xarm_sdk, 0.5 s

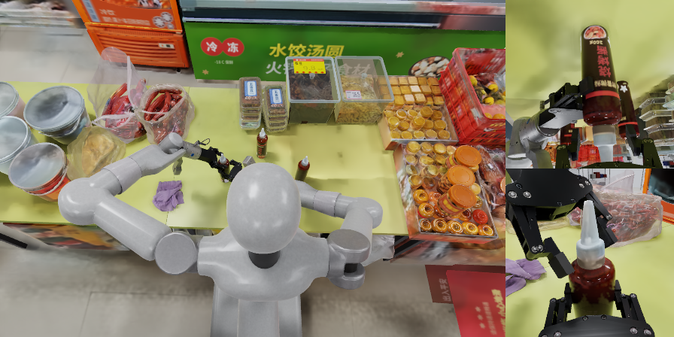R 449 159 111, 47 88 -9, 88 -47 0, 49. L 446 169 174, 22 -63 -75, 94 33 0, 57. Camera -186 31 1258, 48 1 -88, 3 -100 1
right.set_servo_cartesian([448.5, 159.0, 111.1, 179.9, -84.8, 62.2])
right.set_gripper_position(591)
left.set_servo_cartesian([446.4, 169.3, 174.5, -179.8, 41.6, 109.3])
left.set_gripper_position(687)

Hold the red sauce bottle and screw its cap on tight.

right.set_servo_cartesian([448.7, 158.8, 111.1, 179.8, -84.8, 62.3])
right.set_gripper_position(393)
left.set_servo_cartesian([444.9, 167.3, 177.4, -180.3, 42.1, 128.4])
left.set_gripper_position(693)
